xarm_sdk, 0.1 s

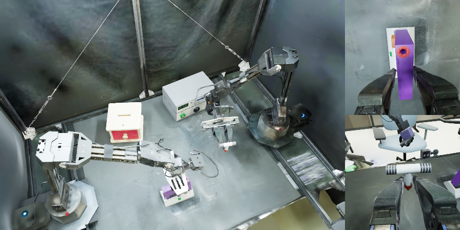R -64 -165 160, -95 21 -21, 21 98 1, 13. L -111 68 108, -1 -15 -99, -100 3 1, 24. Camera -480 242 1075, 56 -24 -80, -39 -92 0
right.set_servo_cartesian([-64.0, -164.6, 160.2, 178.6, -77.7, 169.2])
right.set_gripper_position(188)
left.set_servo_cartesian([-111.5, 68.5, 107.6, 179.6, -8.8, -91.8])
left.set_gripper_position(338)

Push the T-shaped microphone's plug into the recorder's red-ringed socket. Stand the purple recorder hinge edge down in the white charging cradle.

right.set_servo_cartesian([-64.0, -164.6, 160.3, 178.2, -77.6, 169.7])
right.set_gripper_position(0)
left.set_servo_cartesian([-111.8, 69.2, 108.7, 179.5, -7.3, -91.7])
left.set_gripper_position(0)
